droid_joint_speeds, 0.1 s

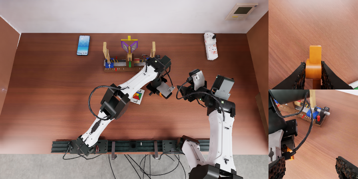R joints -19 64 49 -40 -39 -36, 295 -241 210, 63 44 -64, 52 -85 -8, 62. L joints -45 143 127 -74 23 91, 298 -138 71, -27 -28 -92, -70 71 -1, 18. Camera 38 5 903, 31 0 -95, 0 -100 0

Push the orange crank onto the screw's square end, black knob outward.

[0.00, 0.00, 0.00, 0.00, 0.00, 0.00, 0.30, 0.12, -0.48, -0.76, 0.68, -0.17, -0.30, 1.00]
